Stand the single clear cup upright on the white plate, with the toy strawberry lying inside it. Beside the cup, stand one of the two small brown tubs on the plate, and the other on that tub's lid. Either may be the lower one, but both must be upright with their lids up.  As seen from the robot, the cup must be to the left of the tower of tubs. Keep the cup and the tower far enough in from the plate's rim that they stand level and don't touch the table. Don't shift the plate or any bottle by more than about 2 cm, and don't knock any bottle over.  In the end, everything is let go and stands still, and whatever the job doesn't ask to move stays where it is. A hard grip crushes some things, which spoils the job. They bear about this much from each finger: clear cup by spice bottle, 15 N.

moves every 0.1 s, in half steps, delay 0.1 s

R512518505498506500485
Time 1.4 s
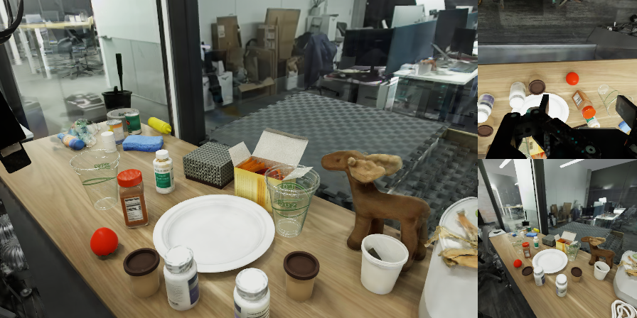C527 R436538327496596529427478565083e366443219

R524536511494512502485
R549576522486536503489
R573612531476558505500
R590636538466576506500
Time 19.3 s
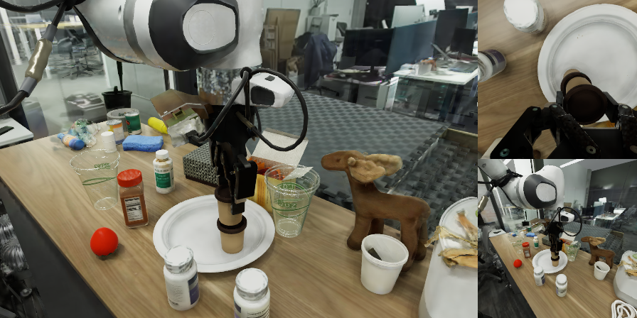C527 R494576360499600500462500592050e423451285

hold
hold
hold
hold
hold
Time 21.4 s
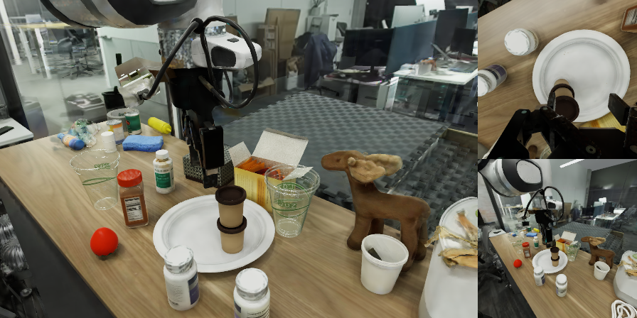C527 R476566361500600500463500593068e412443278

R297528471
R317528470
R335528472
R389540477
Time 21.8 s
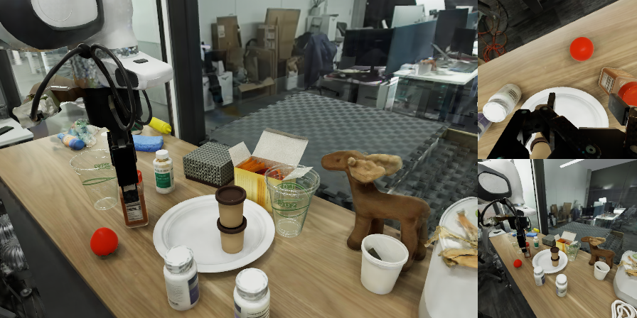C527 R447572359500600499462501593068e403439274

R435554483
R475550487
R496546494
R504530500
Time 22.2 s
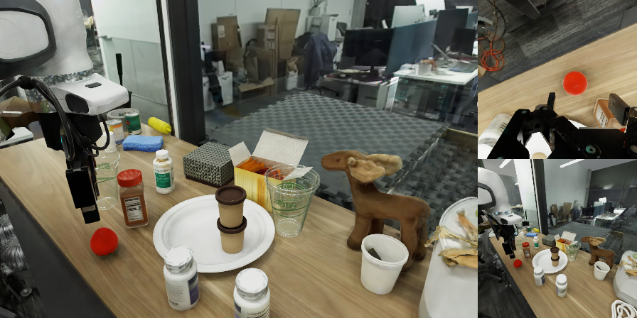C527 R438579356500600500463500593068e400438273

R508518504
R508508504
R508504504
R508502504
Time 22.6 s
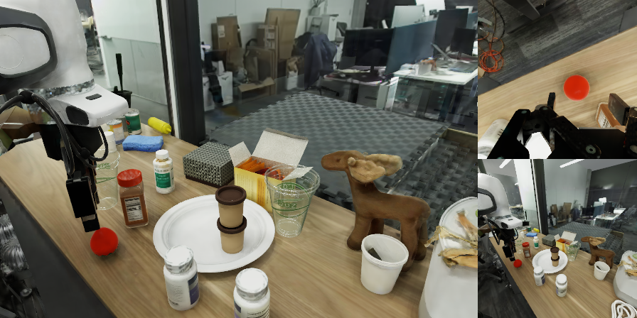C527 R438581356500600500463500593068e401439275

R508502504
R508502504
R504502504
R502502506
R500500506
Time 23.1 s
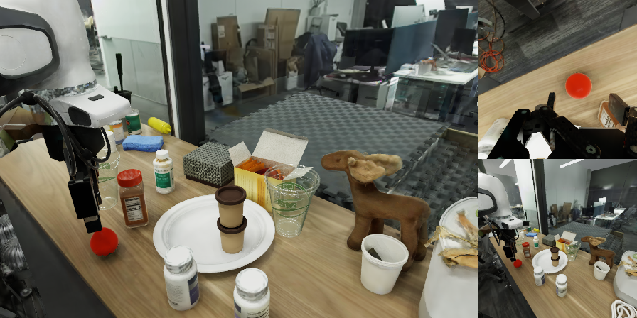C527 R439581356500600500464500593068e401439275

R500500506
hold
hold
hold
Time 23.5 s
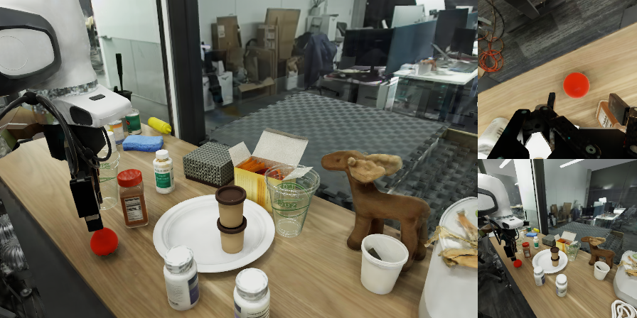C527 R439581357500600500463500593068e402439276

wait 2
R500516498
R500532500
R500550500
R500564502
R500560502
